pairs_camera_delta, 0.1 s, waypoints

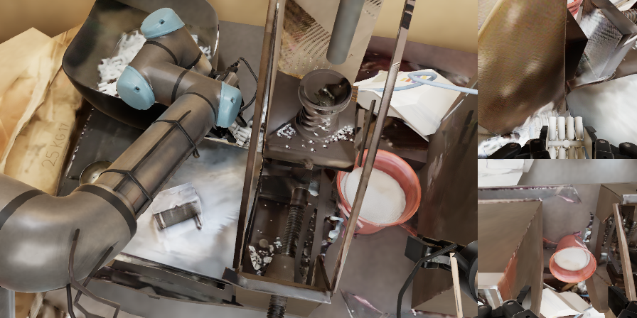R 296 124 638, 11 -2 99, -98 -17 10, 88. L -6 -65 1063, 46 62 63, -49 77 -40, 45. Camera 968, 0 -46 -89

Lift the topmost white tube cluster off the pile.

R: position x=-59 y=+9 z=+18 rotation rx=+3.2 ry=-1.1 rz=+5.6 | L: position x=-81 y=+32 z=-36 rotation rx=+0.0 ry=-4.3 rz=-8.4 grip=-41
